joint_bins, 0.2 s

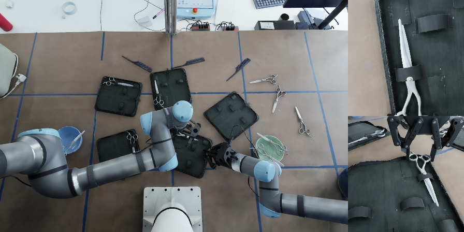R joints 8 -83 91 -11 75 22, 279 -165 18, 36 62 -69, 86 -51 -1, 0. L joints -23 -145 -73 -90 -104 46, 386 -14 17, -1 9 -100, -87 50 6, 56. Camera 149 1 1041, 29 -1 -96, -3 -100 1

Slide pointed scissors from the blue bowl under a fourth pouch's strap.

128 128 128 128 128 128 0 129 127 129 128 128 127 135
